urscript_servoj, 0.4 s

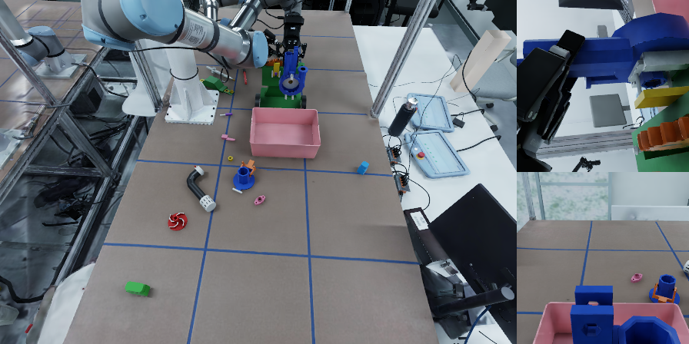R joints 31 1 47 -152 83 150, 503 -46 311, -1 -86 -51, -100 1 0, 57. L joints -11 -111 -103 -163 -34 67, 454 106 289, 91 -39 -15, -11 12 -99, 44. Camera 420 -1132 1012, -3 57 -82, 100 5 0
servoj([0.5386, 0.0135, 0.8219, -2.6499, 1.4465, 2.6240]) # right
rq_move(90) # right
servoj([-0.1975, -1.9413, -1.8037, -2.8478, -0.5993, 1.1722]) # left
rq_move(126) # left

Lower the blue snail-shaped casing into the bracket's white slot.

servoj([0.5364, 0.0104, 0.8149, -2.6393, 1.4481, 2.6266]) # right
rq_move(208) # right
rq_move(125) # left
